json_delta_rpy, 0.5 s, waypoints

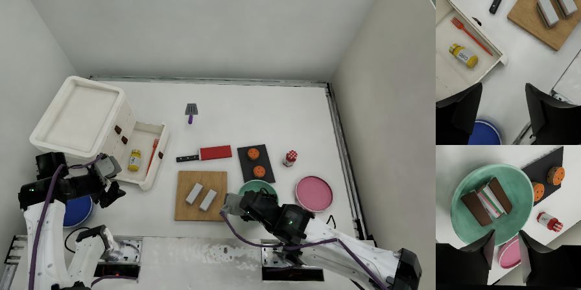R 155 -199 119, 55 18 -81, 83 -14 53, 33. L 176 261 191, 48 -61 -63, -81 -59 -4, 63. Camera -89 -42 963, 47 0 -88, 3 -100 2

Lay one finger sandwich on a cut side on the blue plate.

{"right": {"position": {"x": -2.1, "y": -0.6, "z": -0.3}, "rotation": {"roll": -0.6, "pitch": 0.4, "yaw": 0.1}, "grip": 0.37}, "left": {"position": {"x": 10.0, "y": -90.7, "z": -30.3}, "rotation": {"roll": -3.4, "pitch": -2.4, "yaw": -29.3}, "grip": 0.83}}
